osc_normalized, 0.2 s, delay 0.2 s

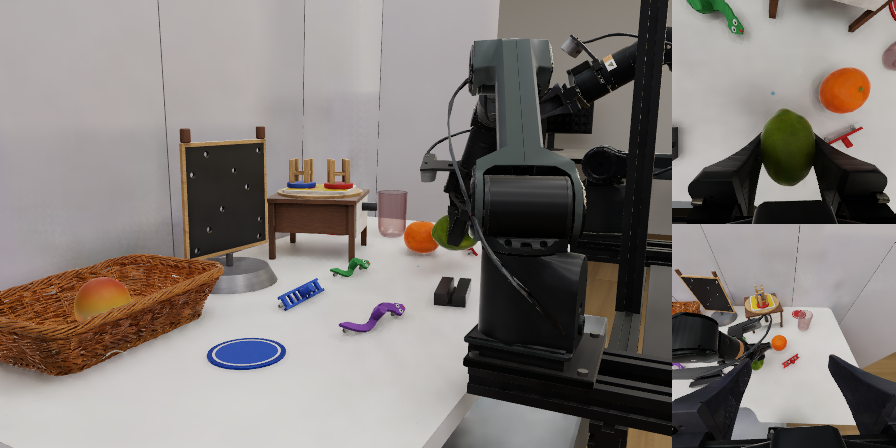R 114 -307 280, 87 3 -49, 5 -100 4, 100. L 229 -192 65, 31 -14 -94, 29 -93 23, 51. Camera -123 877 282, 48 -86 -18, -87 -49 0

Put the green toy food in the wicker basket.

[0.000, 0.000, 0.000, 0.000, 0.000, 0.000, -1.00, 0.000, -0.002, -0.002, 0.000, 0.000, 0.000, 0.07]
